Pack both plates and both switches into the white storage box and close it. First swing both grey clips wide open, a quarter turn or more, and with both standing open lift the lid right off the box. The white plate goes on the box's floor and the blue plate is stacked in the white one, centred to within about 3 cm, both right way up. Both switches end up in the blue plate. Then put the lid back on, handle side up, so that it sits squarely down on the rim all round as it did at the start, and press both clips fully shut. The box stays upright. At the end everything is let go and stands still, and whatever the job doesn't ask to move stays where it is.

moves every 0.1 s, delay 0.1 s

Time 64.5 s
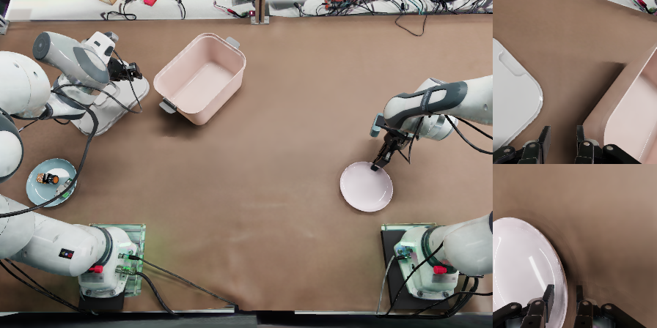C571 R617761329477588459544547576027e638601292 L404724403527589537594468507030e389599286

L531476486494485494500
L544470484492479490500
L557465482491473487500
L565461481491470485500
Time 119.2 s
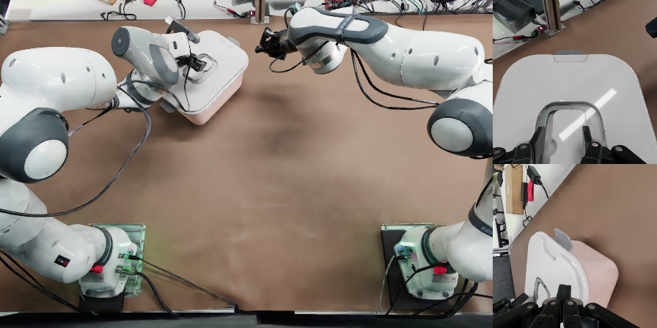C571 R510715425425560529555580478000e613630317 L458716413538580546577500436043e403604293

R483547547507508515500 L457489440501507499500
R475549534506508513500 L447493430501508499500
R471548526506508511500 L443494423502509499500
R470536523505507509500 L443494420502510498468
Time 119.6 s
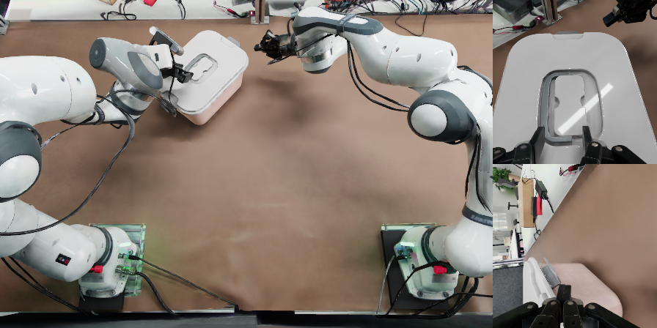C571 R507729435420549535545587480000e613646327 L446717401540581543574499433043e397599285

R470523523504506507500 L444494420503510498468
R470509523503506504500 L450494427503509497470
R468500521503504503500 L455494435504508497487
R469497517502503501500 L466498449504506497500
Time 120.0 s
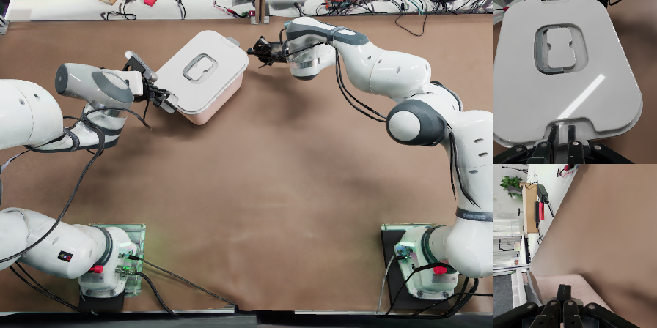C571 R500738441419543539539590481000e608663329 L430720380543581539568498427011e389594271

R471496513 L474503461505505497500
R479497508 L487515478505503498500
R487498505 L496526491505503498500
R494499504 L503531502504502499500
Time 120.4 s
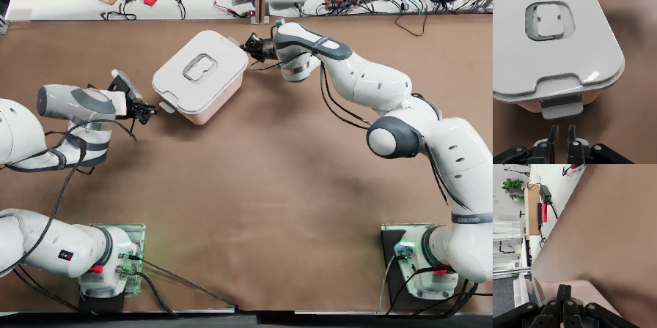C571 R493737444419543540539590481000e601672326 L422724368546580538565498424011e386593264

R498499504 L506536510503501500500
R499499503 L510531518
R498499501 L514524524
R497500499 L516514525
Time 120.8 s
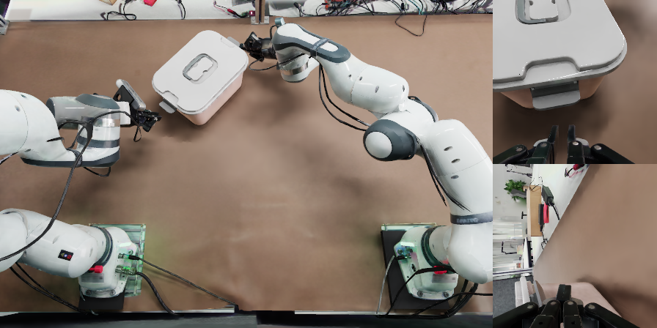C571 R493737445419542541538591482000e600674325 L423733368547580538564498424011e388594271

R497501499 L516507524
R498501499 L513502517
L509499512
L506499507
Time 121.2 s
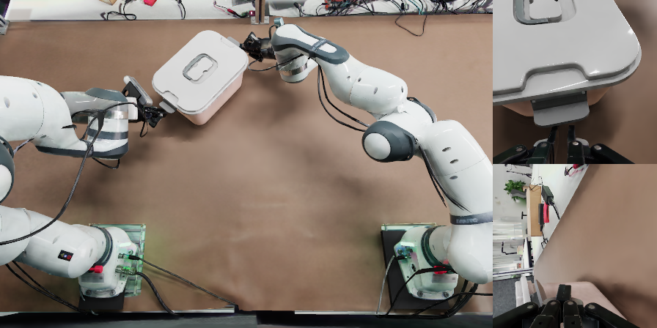C571 R492737445419542541538591481000e600675325 L426736373547580537564498423011e391596278

L504498505
L504498504
L504499504
L503499504
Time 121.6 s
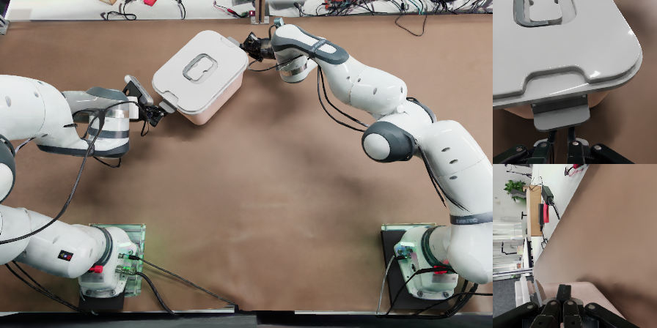C571 R492737445419542541538591481000e599675325 L427735374548579538564498423011e391596279

L500500503
L499500503
L498501503
L497501502
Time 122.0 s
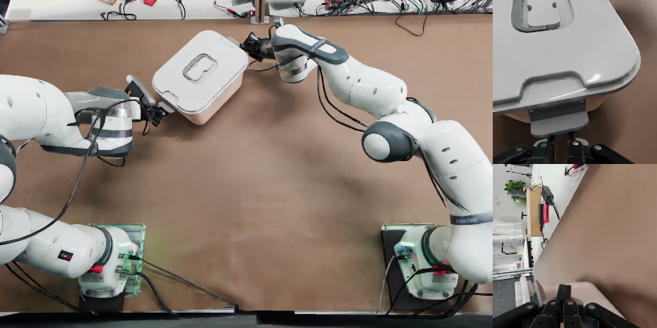C571 R492737445419542541538591481000e599675325 L428735374547579539564500423011e392597279

L497501501
L498500500
L499500500
hold
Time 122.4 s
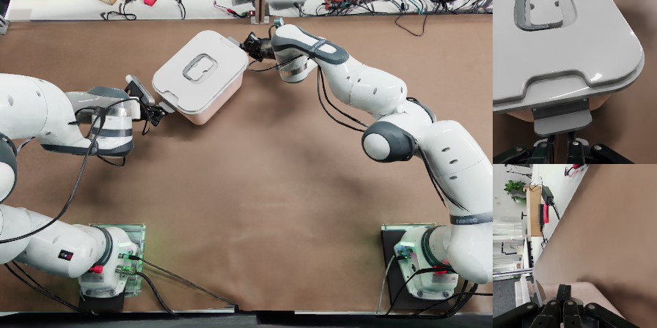C571 R492737445419542541538591481000e599675325 L427736375547579540564500423011e392597279

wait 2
R500494500 L501492500
R500488500 L502485501
R500482500 L503477503
R499476500 L503469503
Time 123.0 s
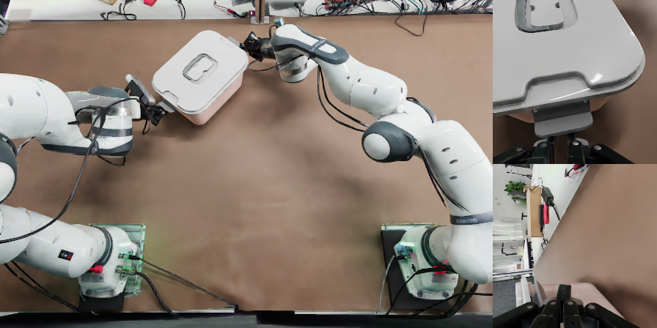C571 R492736445419542542538591481000e599675325 L427735375547579540564501423011e392597279

R499472499498500498500 L505464504
R498472498497500497500 L509459506
R496474494497499495500 L515459510
R494477489496498494500 L519463513501501497500
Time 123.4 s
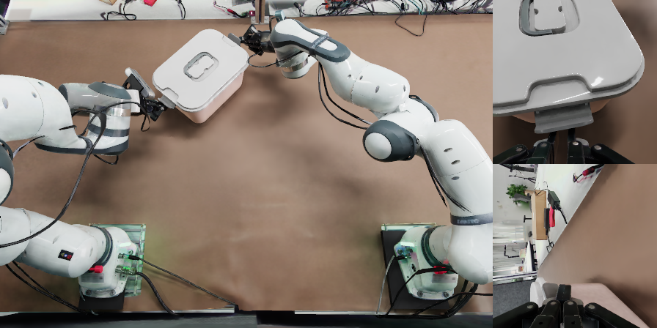C571 R492728448420542543537591480000e599672325 L427730378545580539565501424011e391596277

R489481482496497493500 L522469515501501497500
R486483478495497492500 L525475518501501497500
R484488474494497490500 L524484515
R484492473493497489500 L521493511
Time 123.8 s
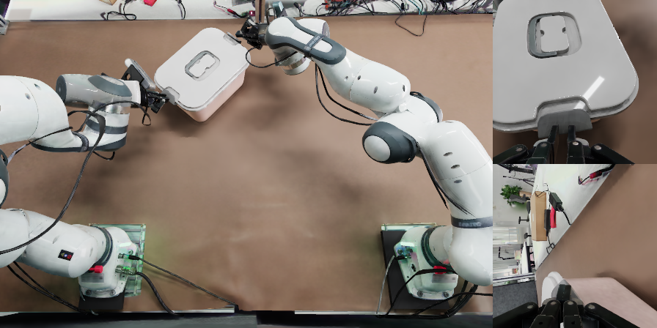C571 R490722447422547543541588479000e598668323 L431724382546579541565502424011e391595275

R485500473493498489500 L514500505
R487507475493498490500 L510504502497501500500
R494512482495498492500 L507504500497501500500
R500514488496499494500 L506505498496500500500
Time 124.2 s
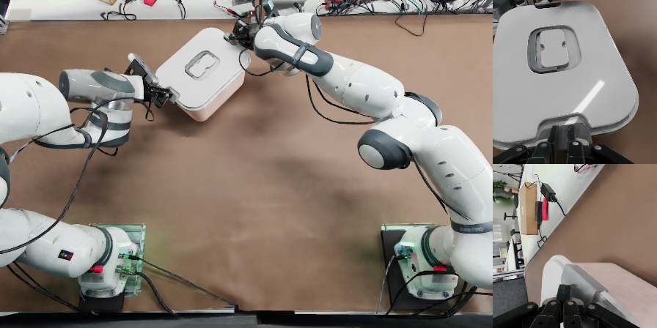C571 R484721441426555539549584475000e594666320 L434722385547578542564502423011e391596276

R505511494497499496500 L505504497496500500500
R506508497498499497500 L505504497497501500500
R506508497498499497500 L504503496
R506508497498499497500 L503503496
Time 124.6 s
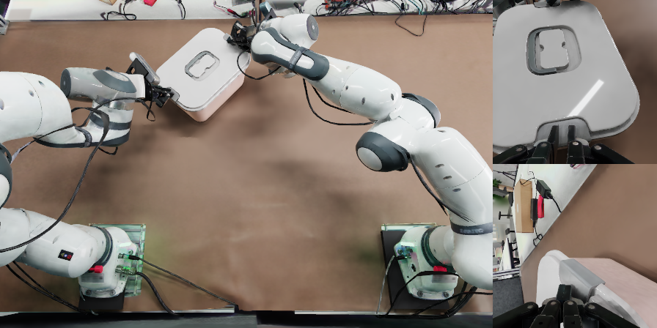C571 R483722439427556539550583474000e593666320 L434722385547578541564501423011e392596276

R506508497498499497500 L503503496
R506508497498499497500 L502503496
R506508497498499497500 L501503497
R505508497498499497500 L500503497
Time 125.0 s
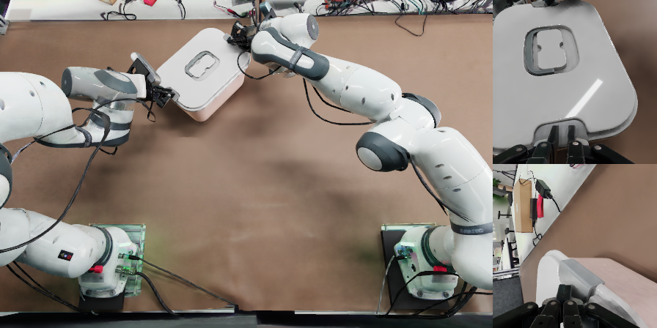C571 R484722439427557538550582474000e593666320 L435722385547578540564501423011e392596276

R505508497 L499503498
R504508497 L499503498
R504508497 L499503498
R504507497 L499503498
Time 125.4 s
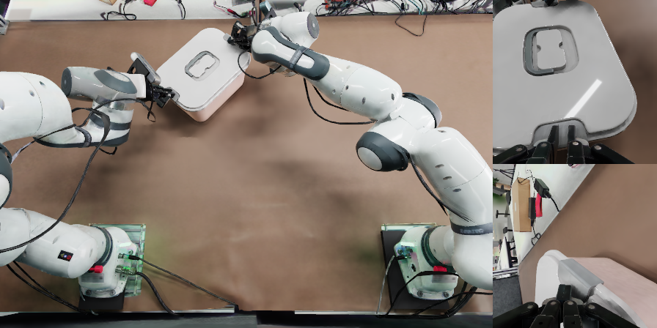C571 R484722439427558538551582474000e593666320 L435722385548578540564500423011e392596276

R504507497 L499503498
R505501497 L498495497
R506494496 L497488496
R508481495 L493473490499500500540
R509469494 L488458485500499500540
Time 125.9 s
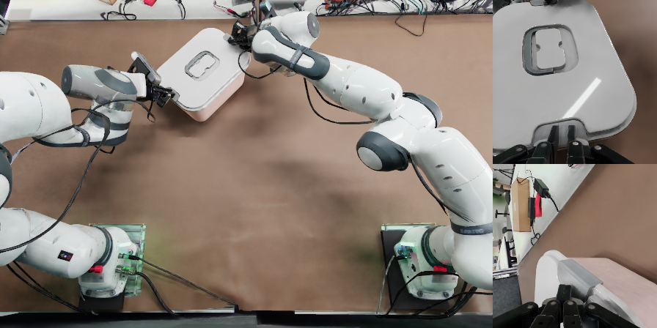C571 R485722439428558538552581474000e594663319 L435722384547580537563499422013e391595275

R513454490499500500540 L479445475502499499540
R517444486499499500540 L471435465503499498540
R525437480498499500540 L468437460504499497540
R533433475498499498540 L467443459504499497533
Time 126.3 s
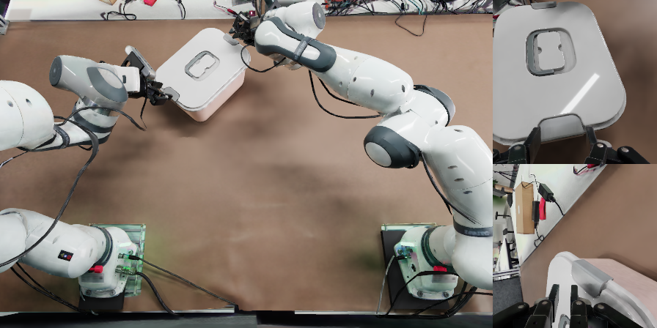C571 R488712439429559538552581473021e595654318 L432713381546581536563498422058e388594266

R539438470496498495540 L473455466504499498520
R541445466495498493540 L478465474504499498507
R538457467494498492533 L485475483504499499500
R532466468495499492520 L489482490504499499500
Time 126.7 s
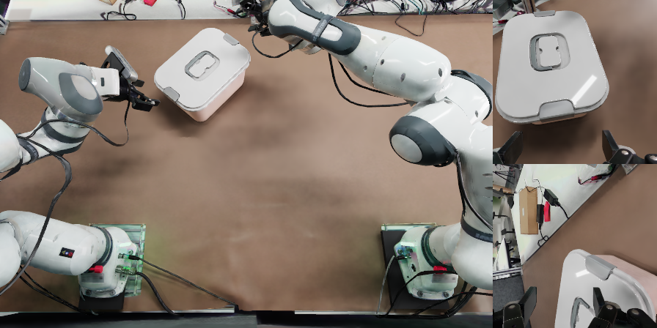C571 R499694436431563536556578471071e601635313 L426704372548580536563498422084e382593250

R521476473496499493508 L491485495503499500500
R511483477497499495500 L492485497503499500500
R502489482 L493484498503499499500
R497492486 L493484499504499499500
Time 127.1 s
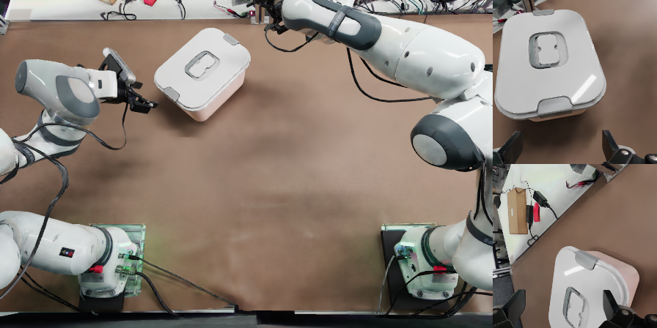C571 R507688431436570533561572467085e606624308 L425703371547580536563498422084e382594247

R494493489 L494485498504499499500
R493492490 L496487498503499500500
R492491491 L499492497
R492490491 L500496497
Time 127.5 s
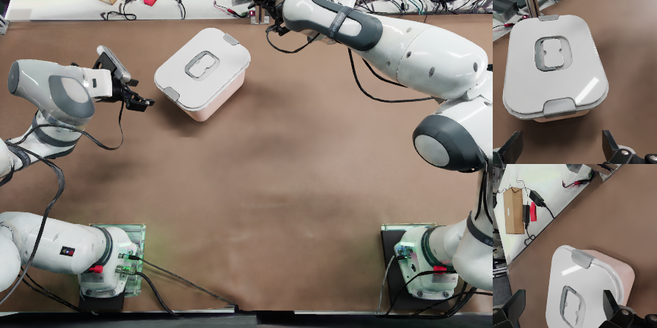C571 R508688430437570533562571467085e606623307 L423700371547579539564499423084e381594244

R493490492
R495493495 L501502501
R499496498 L501502502
L501502503
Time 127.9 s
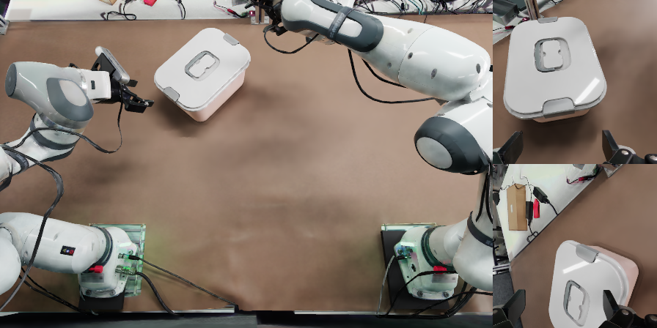C571 R506686427436570532562572468085e606622306 L423699370547579539564500423084e381594242

R501502501 L501502503
R501502501 L500502503
L500502503
L500502503
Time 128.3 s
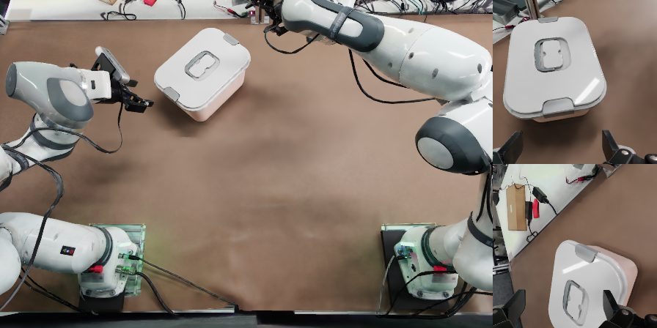C571 R507686427436570532562571468085e606622306 L424699370547579539564500423084e381594242

R499499502 L500502503
R499499502 L500502503
R499499502 L500502503
R499499502 L500502503
R499499502 L500502503
R499499502 L500501503
L500500503
L500500502
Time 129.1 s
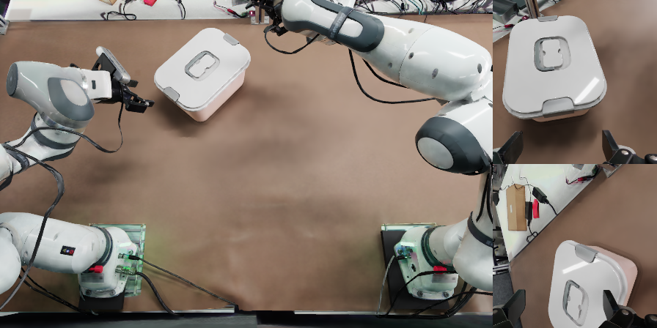C571 R507686427436570532562571468085e606622306 L424700370547579539564500423084e381594242

hold
hold
hold
hold
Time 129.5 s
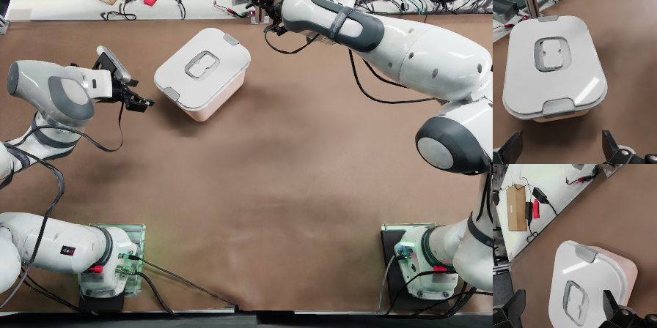C571 R507686427436570532562571468085e606622306 L424700370547579539564499423084e382594243

hold
hold
hold
hold
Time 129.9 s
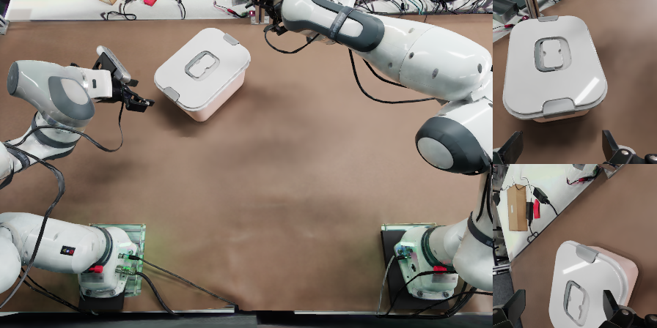C571 R506686428436570532562572468085e606622306 L424700371547579539564499423084e382594243

hold
hold
hold
hold
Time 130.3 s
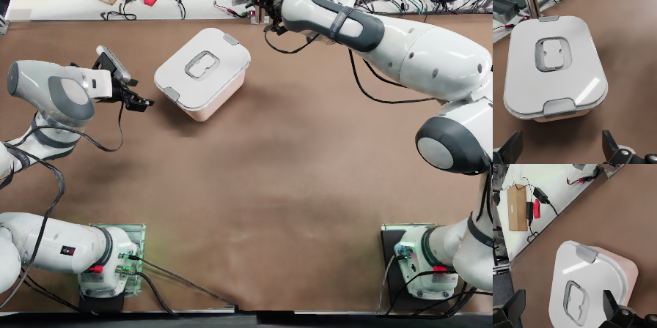C571 R506686428436570532562572468085e606622306 L424700371547579539564500423084e382594243

hold
hold
hold
hold
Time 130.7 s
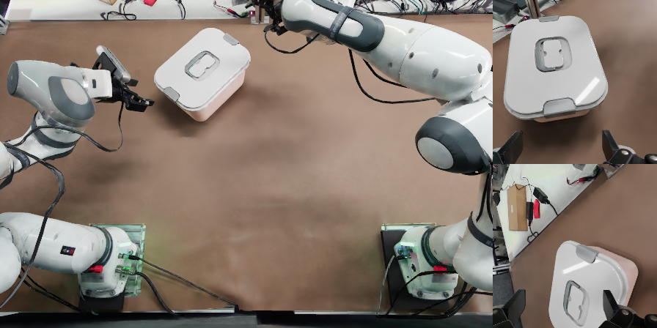C571 R506686428436570532562572468085e606622306 L424700371547579539564500423084e382594243

done
